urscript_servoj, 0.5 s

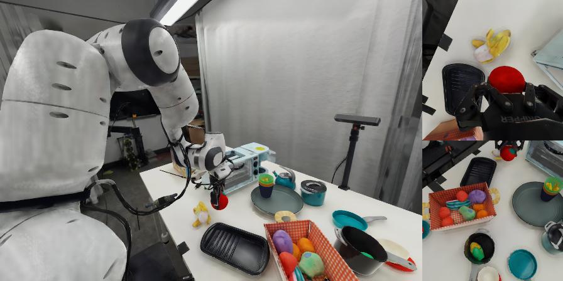R joints 30 22 -2 -131 2 154 80, 469 255 86, 0 2 -100, 81 59 1, 74. Camera 110 -280 590, 52 80 -29, 82 -56 -9
servoj([0.5251, 0.3755, -0.0319, -2.2861, 0.0426, 2.6839, 1.4048])
rq_move(42)

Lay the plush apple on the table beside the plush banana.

servoj([0.5664, 0.5181, -0.0445, -2.1758, 0.0295, 2.7043, 1.4511])
rq_move(159)
